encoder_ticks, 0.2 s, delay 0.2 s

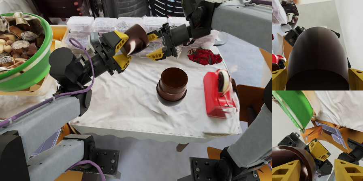R joints 20 101 87 -47 -63 59, 321 44 249, -9 91 -40, -42 -40 -81, 38. L joints 1 59 18 55 51 -94, 284 108 281, 63 -76 16, -19 5 98, 71. Camera -75 31 570, 57 9 -82, 10 -99 -4
2278,3197,3035,1518,1336,2725,38,2064,2718,2257,2672,2625,974,71

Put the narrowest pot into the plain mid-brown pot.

2288,3174,3032,1528,1347,2726,38,2064,2718,2257,2672,2625,974,31
